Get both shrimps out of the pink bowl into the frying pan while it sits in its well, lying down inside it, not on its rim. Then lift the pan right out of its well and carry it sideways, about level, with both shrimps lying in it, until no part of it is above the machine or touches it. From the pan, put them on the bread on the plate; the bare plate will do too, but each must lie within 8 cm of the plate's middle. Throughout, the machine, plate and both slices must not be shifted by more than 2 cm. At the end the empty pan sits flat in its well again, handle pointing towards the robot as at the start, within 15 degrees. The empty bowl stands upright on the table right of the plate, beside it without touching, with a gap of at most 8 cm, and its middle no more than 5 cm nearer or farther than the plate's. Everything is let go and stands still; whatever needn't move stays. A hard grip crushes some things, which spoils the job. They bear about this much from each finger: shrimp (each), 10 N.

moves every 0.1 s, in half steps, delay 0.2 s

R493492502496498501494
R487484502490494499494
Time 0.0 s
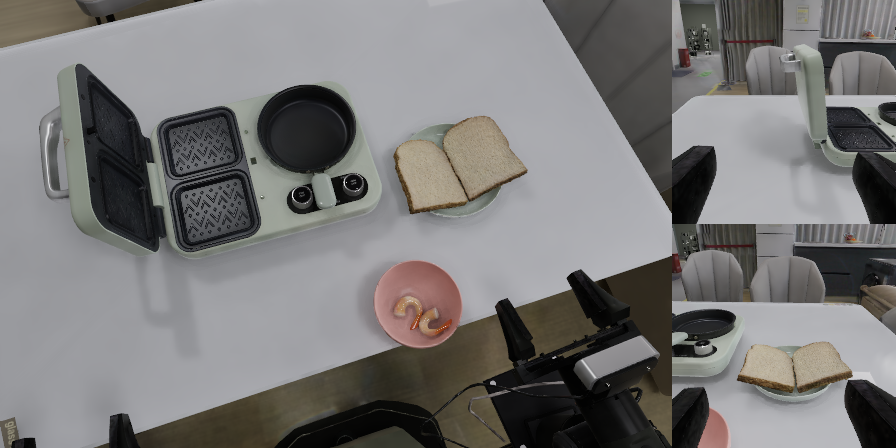C569 R564646283465511593594499535083 L430643245476503597597502524083

R474484511478490498484
R464482517468486495487
R460500524460488488483
R461520526456490485489
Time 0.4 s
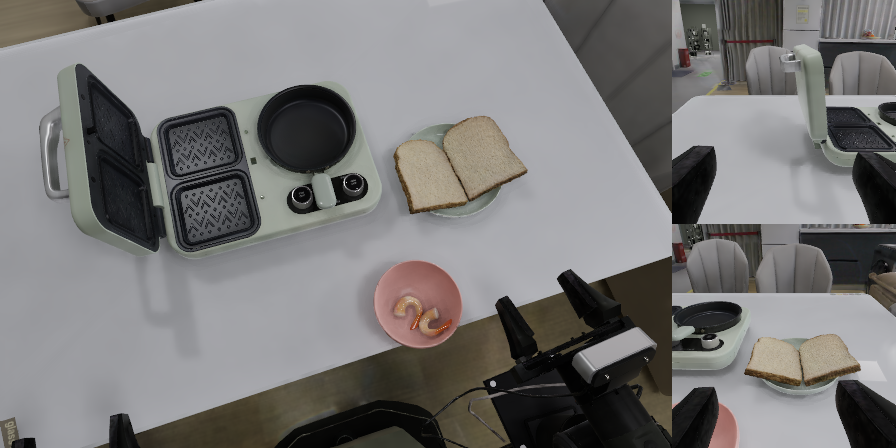C569 R562646284462518591592502538069 L430643245476503597597502524083

R466538524459492482486
R472544517463494483491
R477538514471498485500
R485522510482500489500
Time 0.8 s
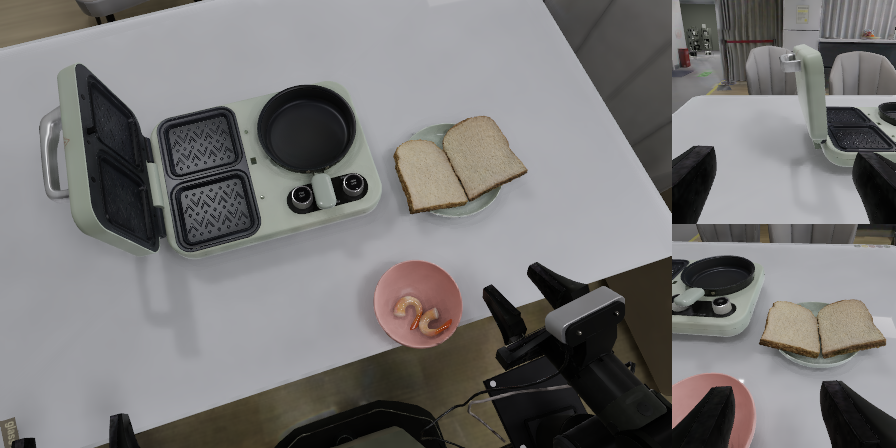C569 R557650287459542581590504543049 L430643245476503597597502524083

R490516507488500490493
R492514506490500491493
R493516504491500489500
R494514505491500489500
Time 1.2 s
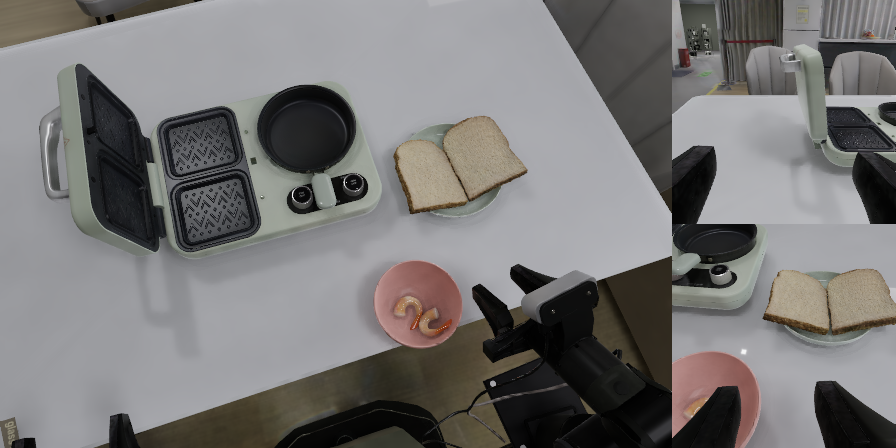C569 R555656288461554575590505544042 L430643245476503597597502524083

R496512505493502490500
R498510508493502490500
R498512506493502490500
R500508506495500490500
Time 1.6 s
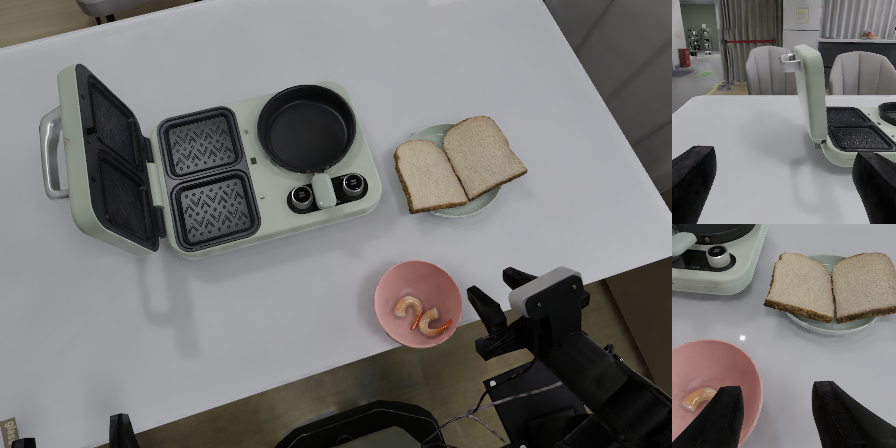C569 R554659288462559571590504544040 L430643245476503597597502524083

R503504505498500493500
R505498506500500494500
R505496506
R505496506
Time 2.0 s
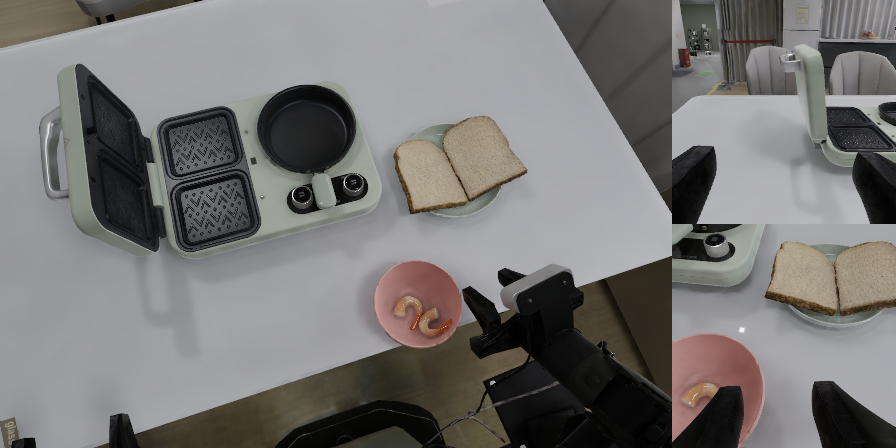C569 R553661288463562569590504544040 L430643245476503597597502524083

R504494507
R505496506
R505498504
R506502502
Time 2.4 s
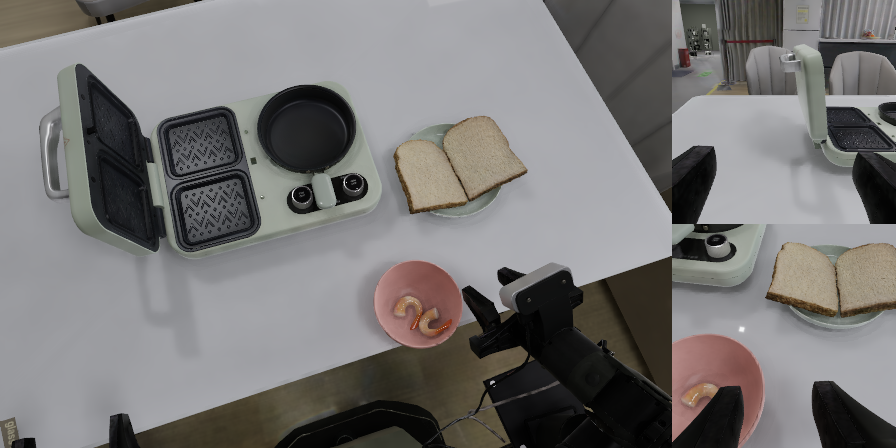C569 R553660288463562569590503544040 L430643245476503597597502524083

hold
hold
hold
hold
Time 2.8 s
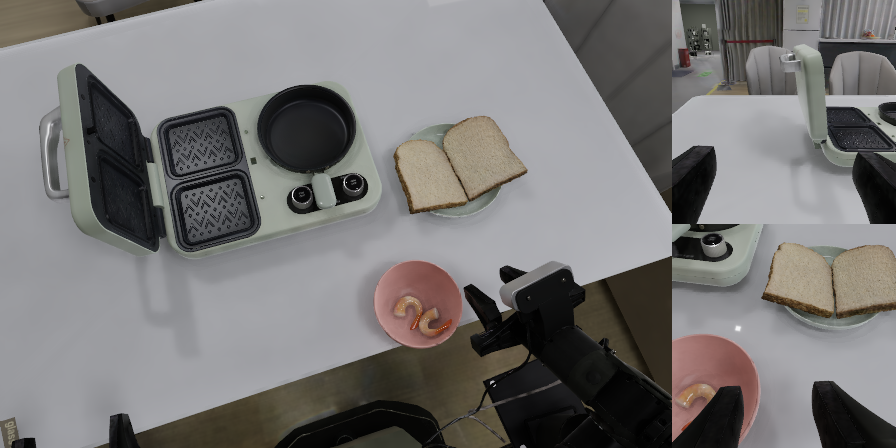C569 R553660289465563569590502544040 L430643245476503597597502524083

R492506506
R483512514496498499500
R469528529493494502500
R455538541494488505500
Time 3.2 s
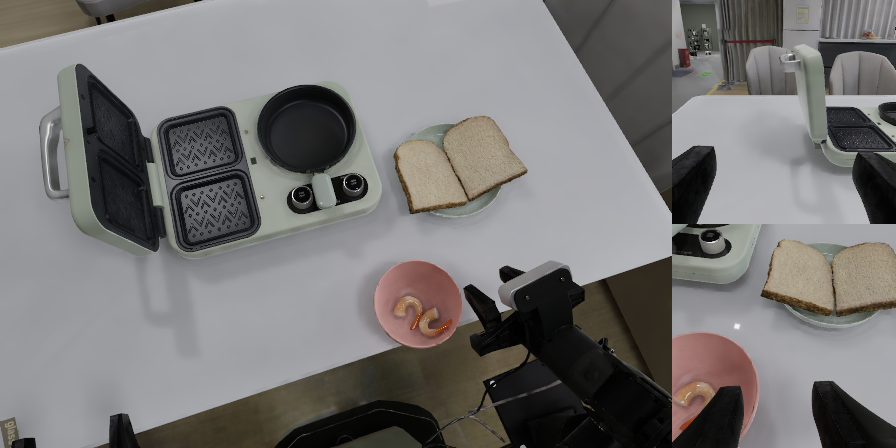C569 R553661289466564569590501544040 L430643245476503597597502524083

R459530534498488506500
R463530529501484511500
R469532522502484513500
R470530516504484516500
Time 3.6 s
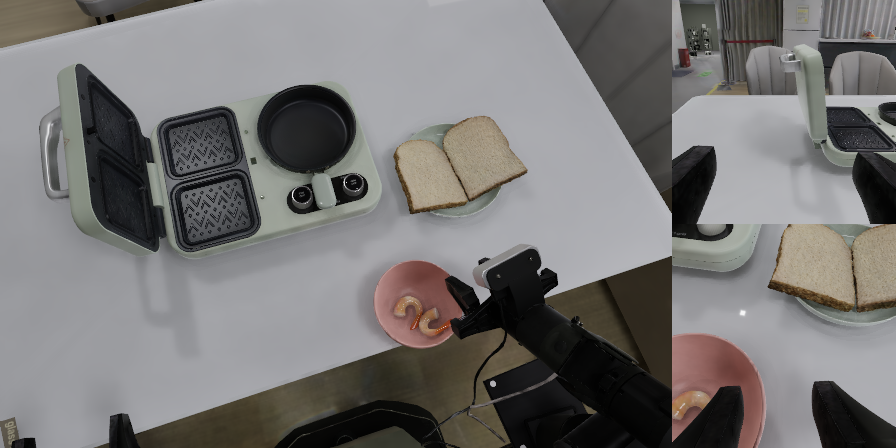C569 R549669294464569563588504547040 L430643245476503597597502524083

R477528506504486514500
R484524499503488511500
R488518497503490511500
R491514495501494513500
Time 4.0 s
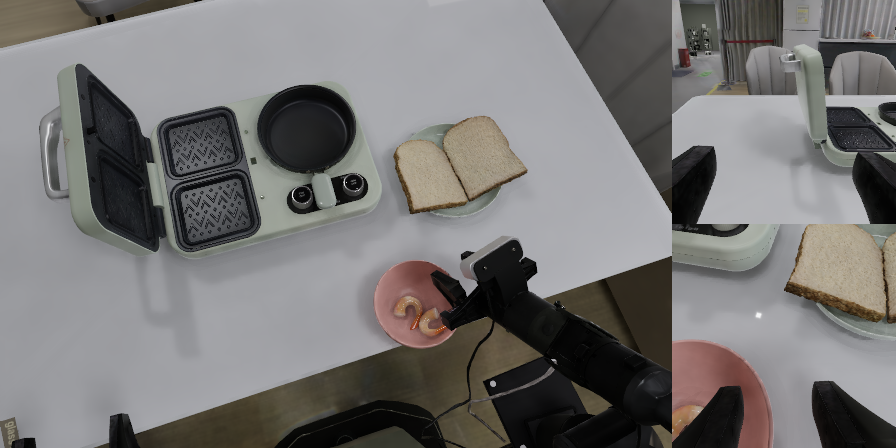C569 R545675298456567560584508554040 L430643245476503597597502524083

R491510493503494511500
R491508493503494511500
R491508493504494509500
R493506494504494509500
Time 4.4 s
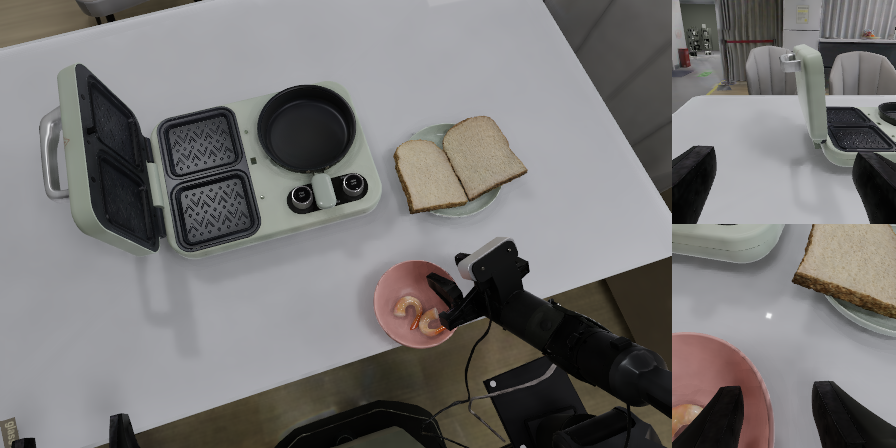C569 R544679298451566557582512556040 L430643245476503597597502524083

R494500492504496507500
R496494493504498507500
R496490493504500507500
R498490493502500507500
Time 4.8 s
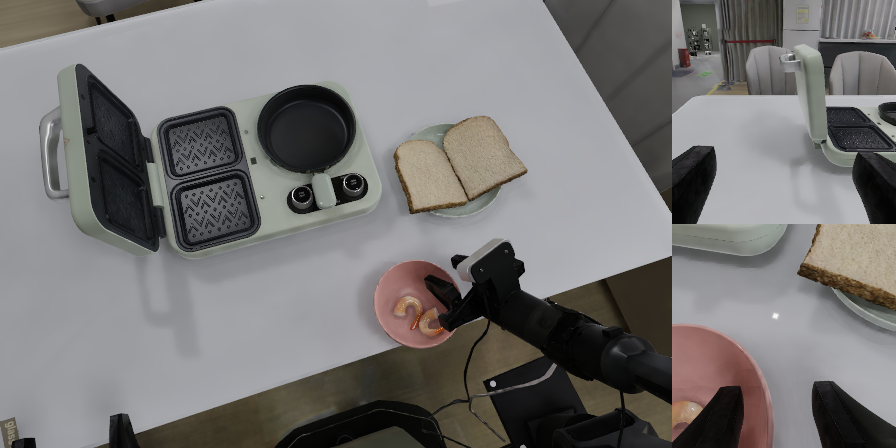C569 R543682298448565555580514559040 L430643245476503597597502524083

R496488493503500505500
R496488493503500505500
R497488495503502505500
R496490499503502505500
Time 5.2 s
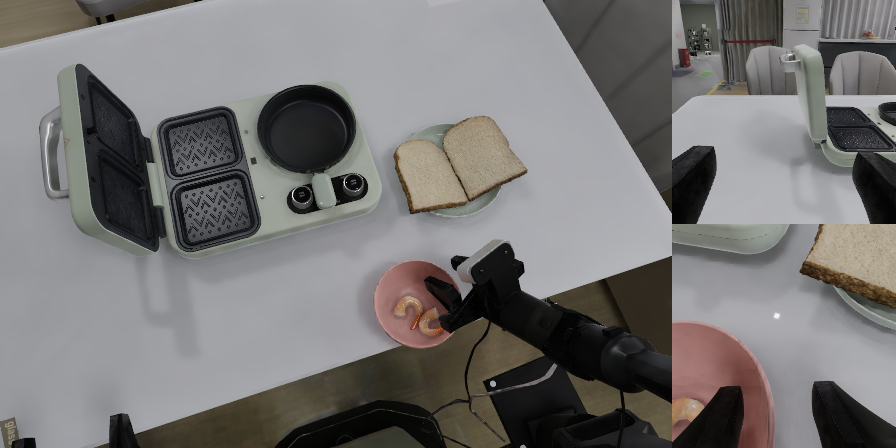C569 R543682297448565555579514559040 L430643245476503597597502524083

R498492499
R498494501
hold
hold
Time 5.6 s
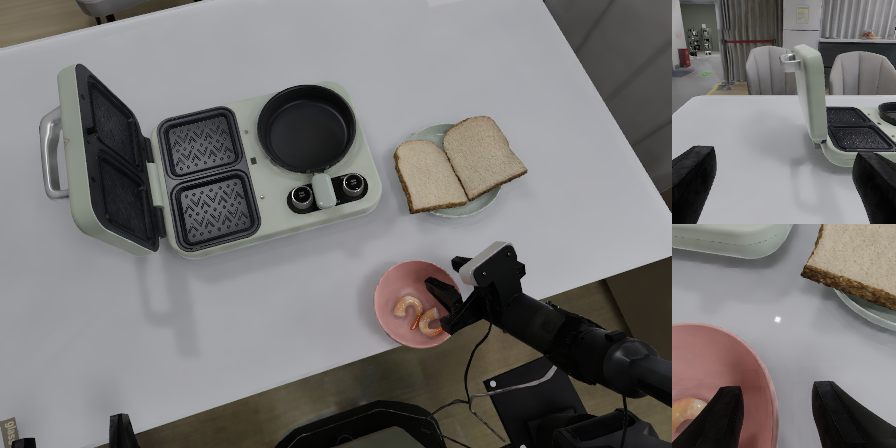C569 R543681297447564556579514559040 L430643245476503597597502524083

hold
hold
R502502501500500500460
R502502501500500500460
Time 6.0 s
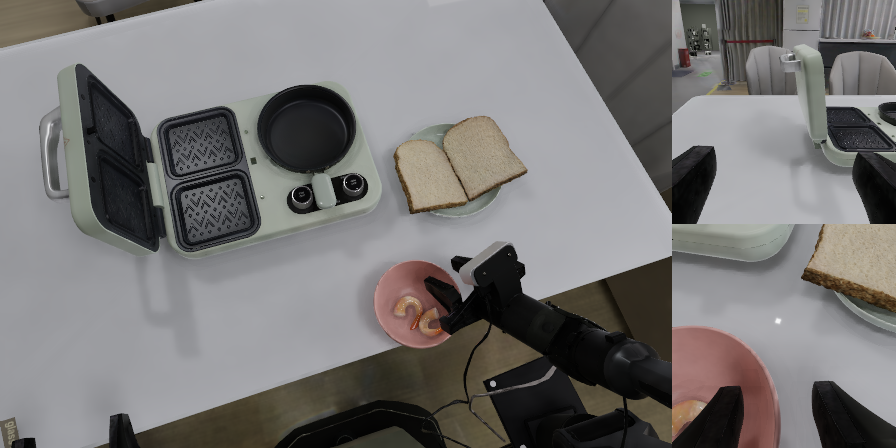C569 R543680297447563556580515559040 L430643245476503597597502524083

R500502500500500500475
R500502500500498500492
R500502500500500500492
R501502498500500500492
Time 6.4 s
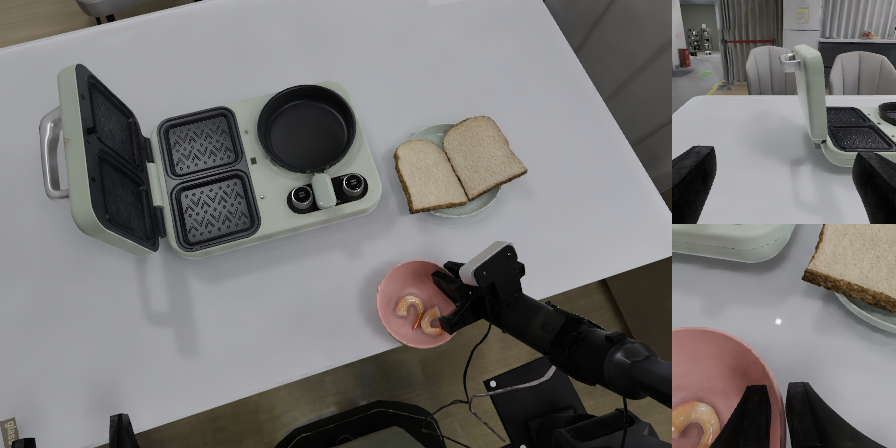C569 R543680297447563556580515559008 L430643245476503597597502524083

R501490502501504498492
R500478506501508498492
R501444517499522498492
R499414531498534501492
R492398558499534502492
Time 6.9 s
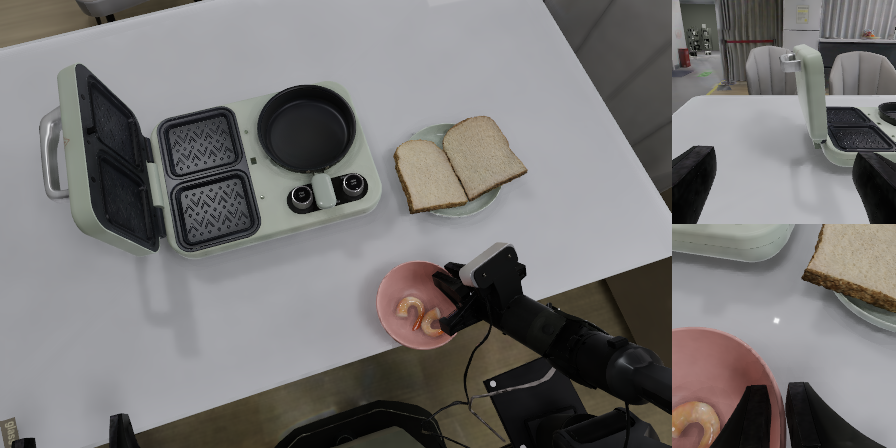C569 R543679297448564557581514558008 L430643245476503597597502524083

R486400577499530502492
R477408593502524499492
R473414600505518497492
R475432595505514497492
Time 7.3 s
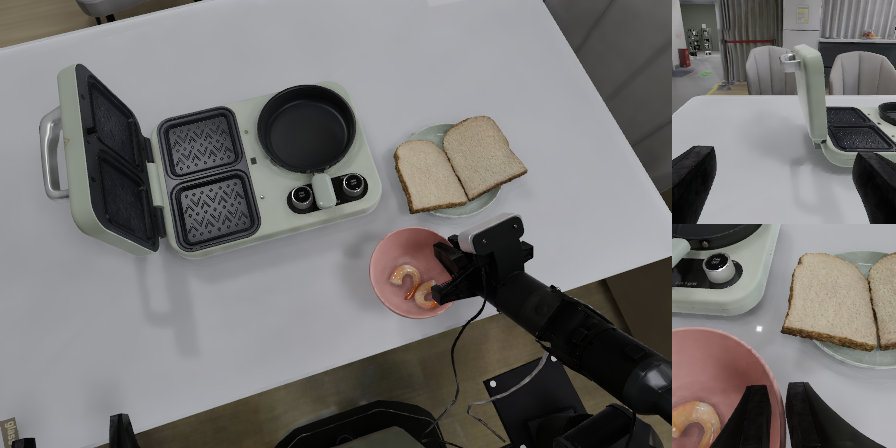C569 R541665306458563565589513544008 L430643245476503597597502524083

R477442587503512497492
R480450576503510497492
R480448576504510495492
R480448576506508493492
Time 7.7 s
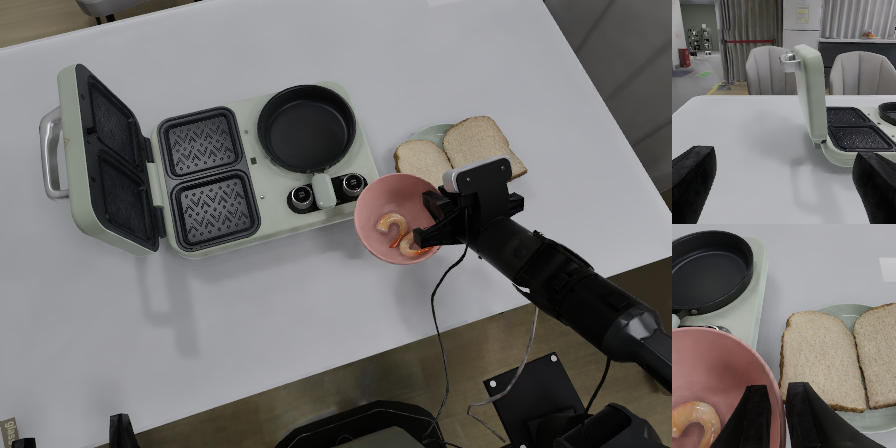C569 R537655321464563569592512537008 L430643245476503597597502524083

R483446574506506493492
R489456551507504496492
R494456542507502490492
R495456538506502485492
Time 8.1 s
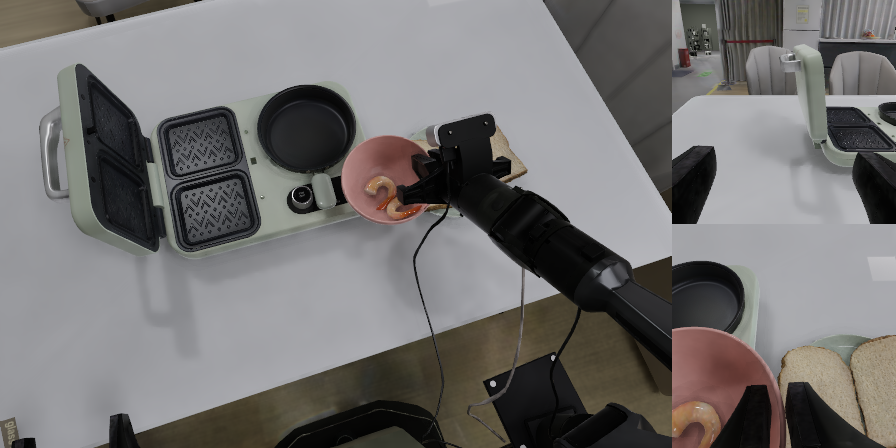C569 R533651332469564570594510533008 L430643245476503597597502524083

R497452539507500483493
R497452532508500486493
R499454527508498486493
R500456521509500490493
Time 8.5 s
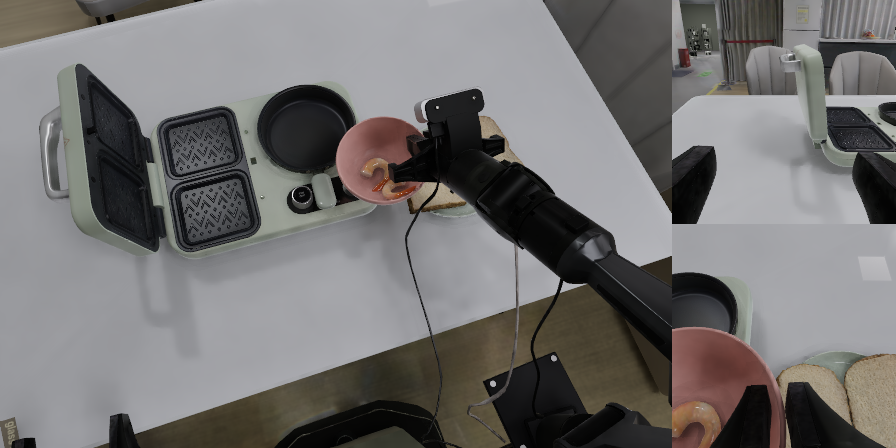C569 R532649339473566571595505532008 L430643245476503597597502524083

R504450522508498479493
R506442523509496469493
R508446517508496473493
R510452509509496482493
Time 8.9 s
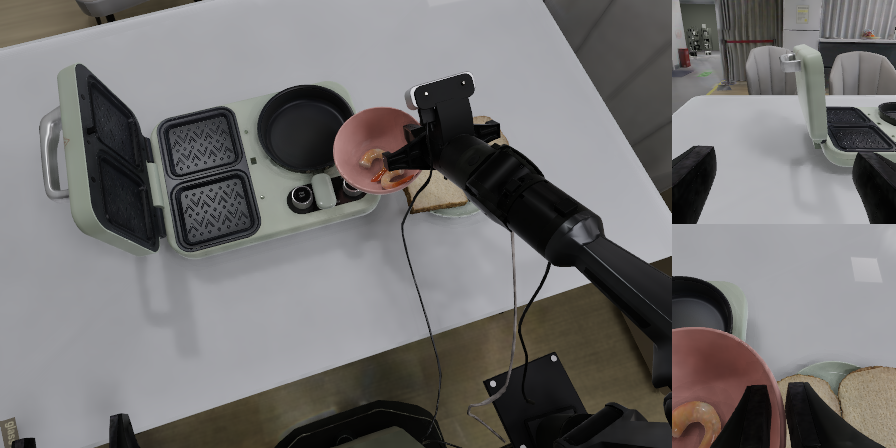C569 R531648342477568570595499532008 L430643245476503597597502524083

R512460503509498492493
R510460501508500494493
R510460501509500496493
R510460503509500496493
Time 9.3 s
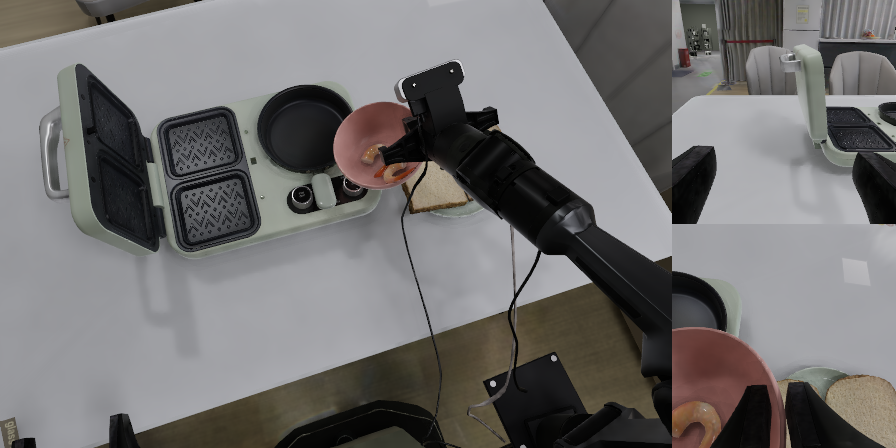C569 R530647344481569570594491534008 L430643245476503597597502524083

R508462502509500498493
R506468500507500498493
R504478499
R501492498
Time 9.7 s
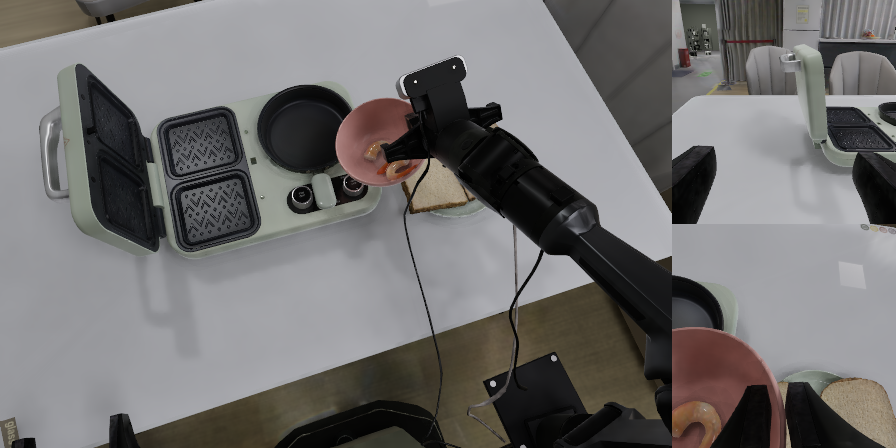C569 R531644344482568571593489534008 L430643245476503597597502524083

R498500499
hold
hold
hold
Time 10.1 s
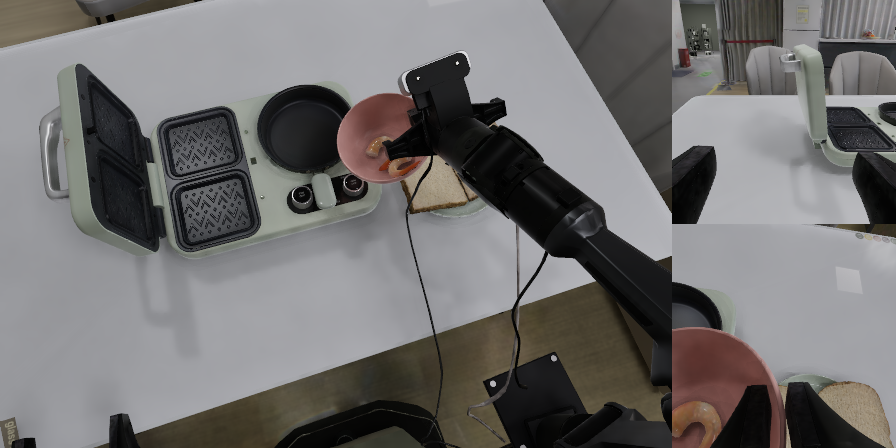C569 R532642344482567572593488534008 L430643245476503597597502524083

R493498517501496496493
R487494532503492490493
R476492555505482483493
R469498570505478476493
R472502567505478476493
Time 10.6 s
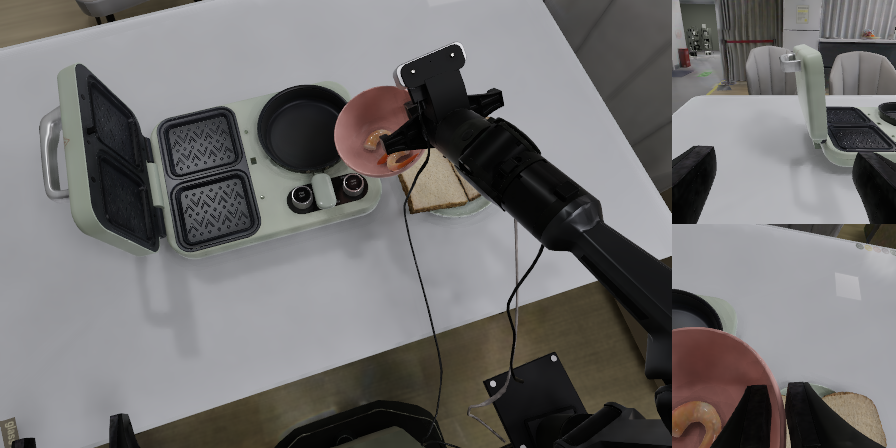C569 R530640347482566573592484537008 L430643245476503597597502524083

R472502569507478477493
R469498572509476476493
R473494565510480480493
R467488563512478479493
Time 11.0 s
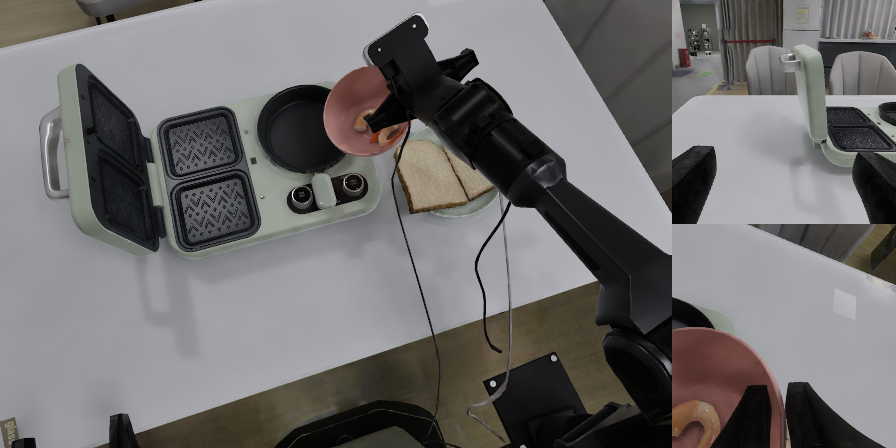C569 R523640358480566573582471549008 L430643245476503597597502524083

R462482566514476479493
R470480554515480484493
R465476548518476482493
R458470550522474481493
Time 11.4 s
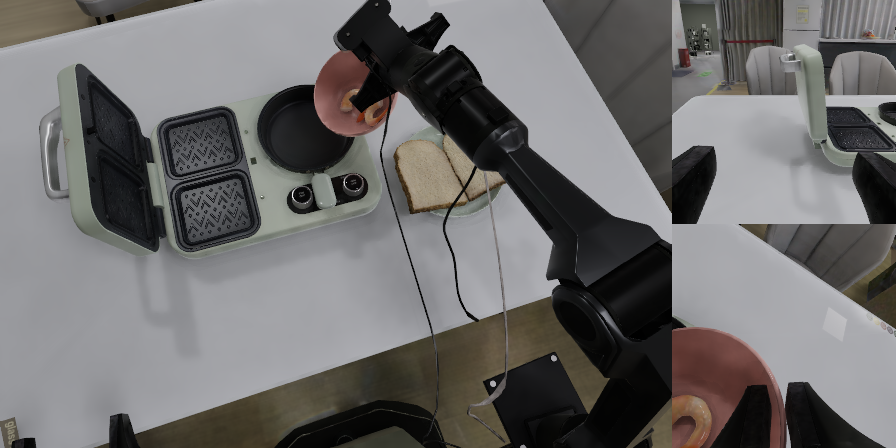C569 R517640369479564573570457558008 L430643245476503597597502524083

R451462548527468479493
R445458540531466478493
R444456528533466478493
R440450520535464481493
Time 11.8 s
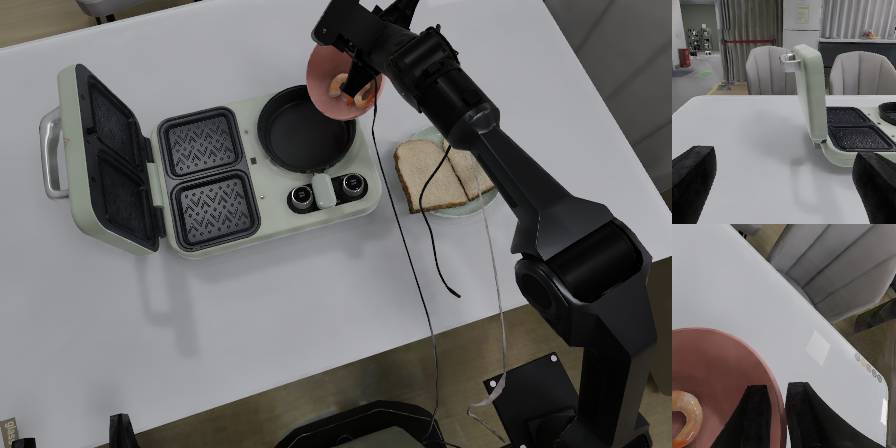C569 R511640378475561576553443563008 L430643245476503597597502524083

R437444509538464484493
R437442503541462487493
R440440493543464489493
R444444486543464489493
